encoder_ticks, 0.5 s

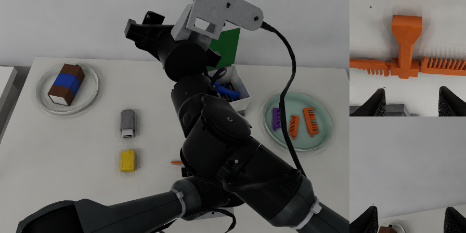R joints 50 109 -109 -55 41 87, 436 73 376, 89 31 -33, 12 -87 -48, 55. L joints -61 122 -91 33 51 92, 336 -37 59, 50 4 -87, -18 98 -6, 44. Camera 89 31 688, 50 4 -86, 7 -100 0
2620,3292,804,1426,2518,3041,55,1357,3438,1011,2427,2627,3100,44

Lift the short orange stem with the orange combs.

2620,3289,808,1425,2518,3041,56,1334,3462,990,2457,2644,3118,44
